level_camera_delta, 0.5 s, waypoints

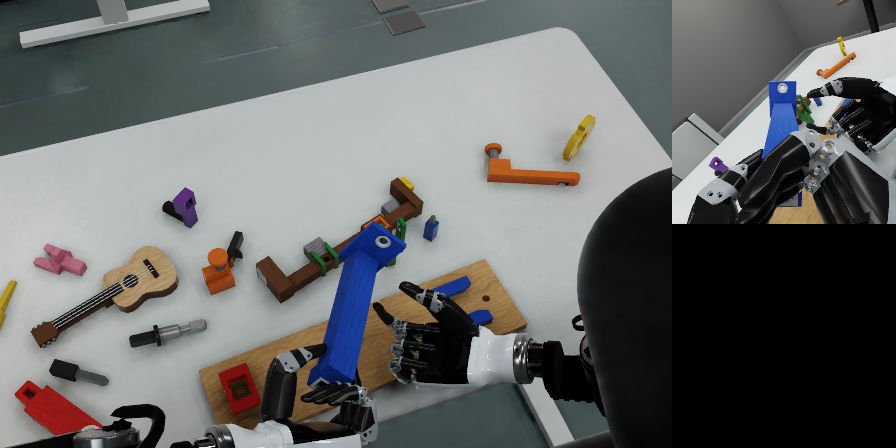R 66 739 420, -60 -36 71, -52 85 -1, 46, tips -47 118 180, -50 183 196, -52 124 145, -72 130 134, -91 136 124. L 0 692 318, 22 24 95, 78 53 -32, 31, tips 51 110 186, 55 177 196, 55 125 144, 76 130 135, 96 133 126. Camera 858, 0 82 58, 100 0 0

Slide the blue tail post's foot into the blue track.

R489496499498503501505t500501500i500500500 L500500500500500500469t500500500i500500500
